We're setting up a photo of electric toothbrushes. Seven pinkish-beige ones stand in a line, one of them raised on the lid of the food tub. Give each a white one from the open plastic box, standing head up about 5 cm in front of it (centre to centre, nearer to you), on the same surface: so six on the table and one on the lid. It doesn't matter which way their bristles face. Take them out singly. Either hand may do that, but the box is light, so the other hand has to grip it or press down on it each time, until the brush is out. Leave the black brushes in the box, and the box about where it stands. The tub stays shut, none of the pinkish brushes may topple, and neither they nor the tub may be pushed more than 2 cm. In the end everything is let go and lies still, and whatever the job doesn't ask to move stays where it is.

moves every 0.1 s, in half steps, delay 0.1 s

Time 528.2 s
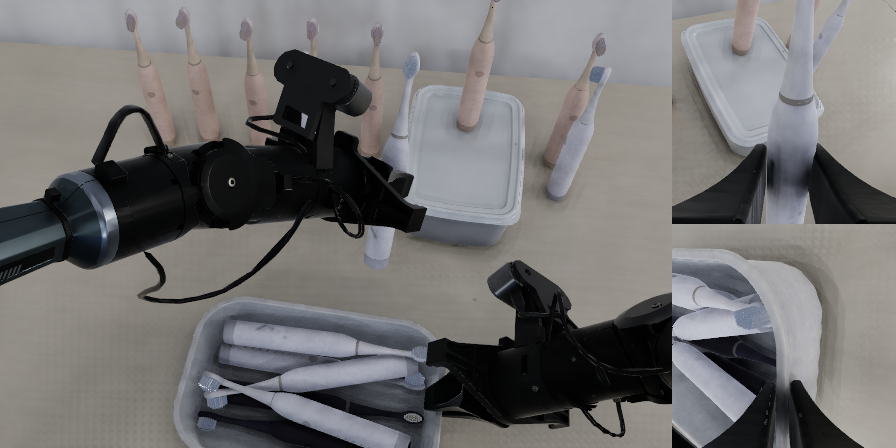C556 R521668317436576510575564488006 L512636360561559553575478438023

L491490569549448490490
L470506554546444501490
L453516546544442505490
L451532536539448509490
L450544528535456509490
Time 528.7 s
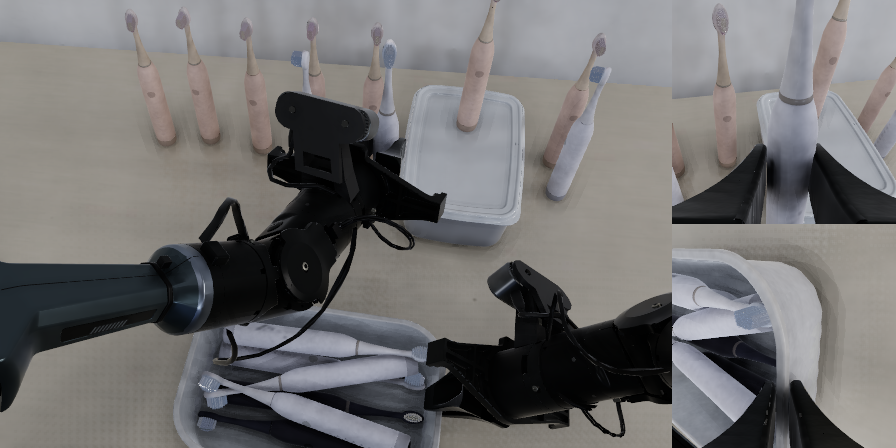C556 R521668317436576510575564488006 L510641372538536585592493462023

L465542521525472506490
L481536515514484501490
L493512511508492497490
L498492506508498495490
L502480506508500495490
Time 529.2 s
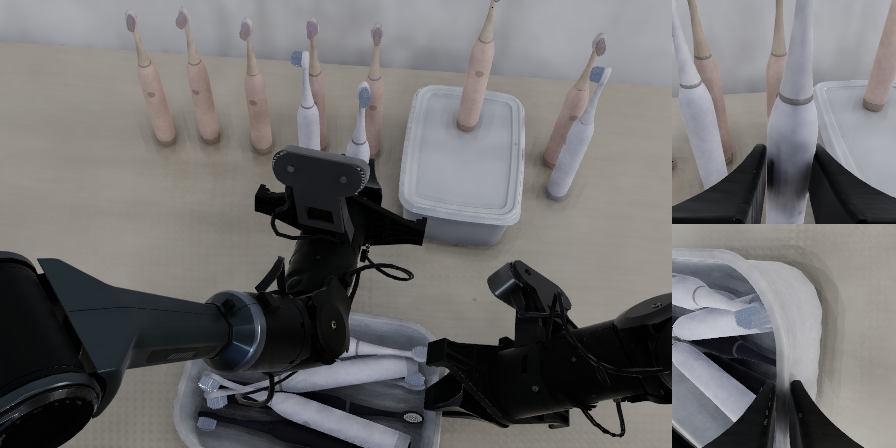C556 R521668317436576510575564488006 L504652374522529593597502476023

L502476506508500497490
L498480506506498498490
L498480506506498498490
L498482504
L500486504
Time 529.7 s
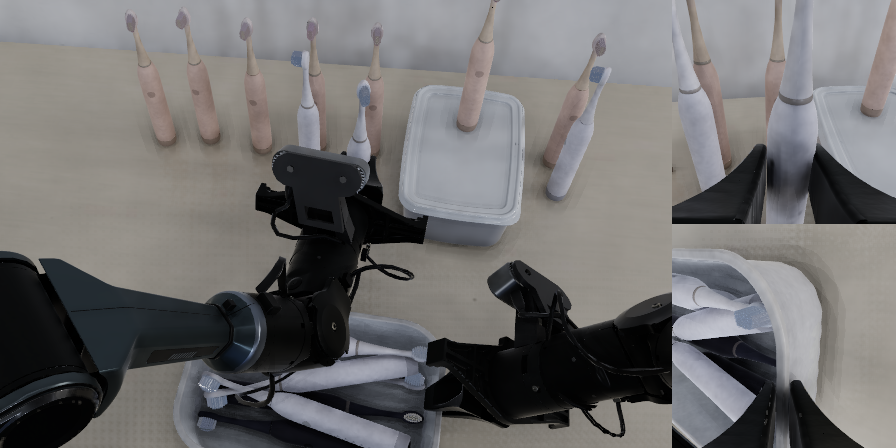C556 R521668317436576510575564488006 L505651375523527594597501476023

L500488502
L502490502
L502492502
L502492502
L500494502
hold
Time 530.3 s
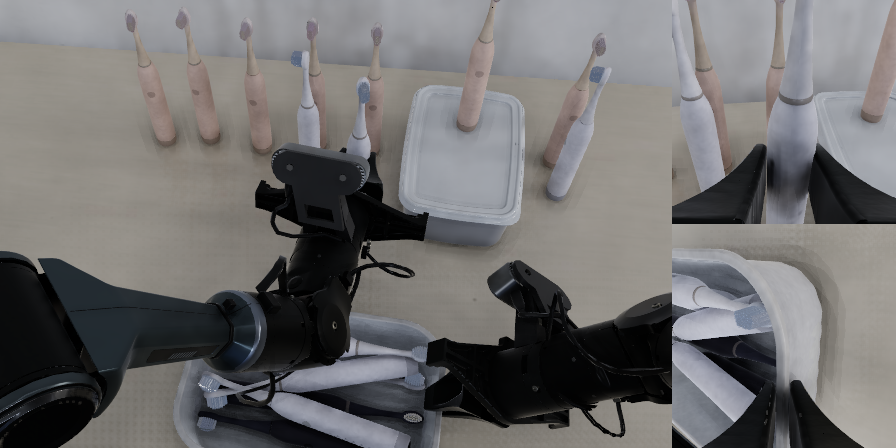C556 R521668317436576510575564488006 L505650375522525594597501477023

hold
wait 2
L508506521
L515512545
L516520557
L510536557496502502490
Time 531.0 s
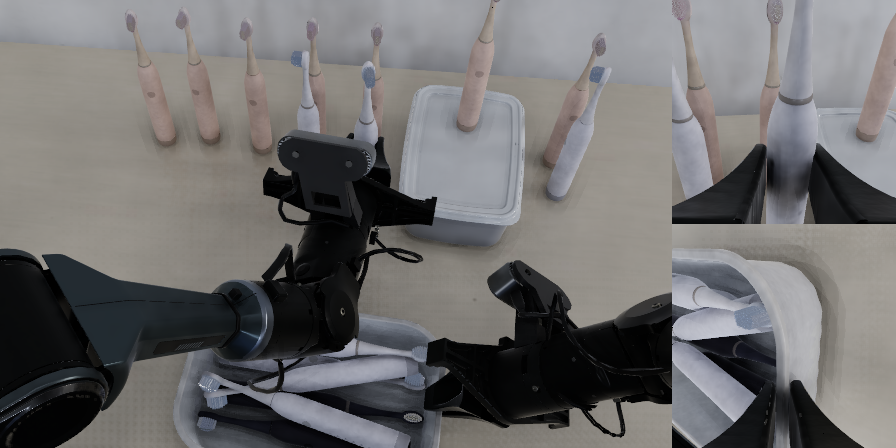C556 R521668317436576510575564488006 L507647379523522595597499477023

L508548556
L510554553
L509556539
L506554524
L503548510
